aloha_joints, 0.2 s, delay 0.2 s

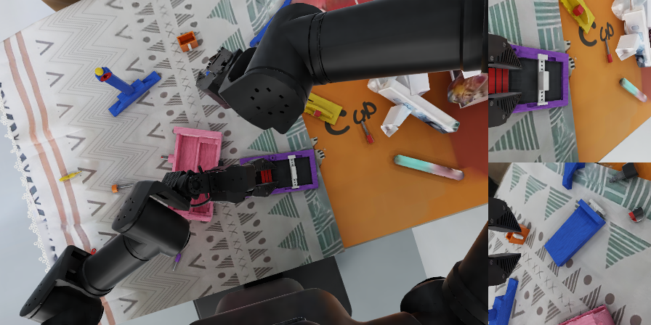R joints -124 -26 136 -111 39 -22 38, 474 -51 128, 44 16 -88, -55 83 -12, 29. L joints -20 32 -58 -129 -4 53 -53, 214 -111 27, -13 -70 -71, -98 18 0, 32. Camera 271 -55 808, -1 -1 -100, -31 -95 1
[-0.349, 0.552, -1.013, -2.259, -0.072, 0.917, -0.925, 0.29, -2.159, -0.458, 2.376, -1.935, 0.684, -0.377, 0.661, 0.27]

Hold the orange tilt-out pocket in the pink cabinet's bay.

[-0.349, 0.552, -1.013, -2.259, -0.072, 0.917, -0.925, 0.00, -2.025, -0.401, 2.336, -1.832, 0.502, -0.170, 0.800, 0.28]
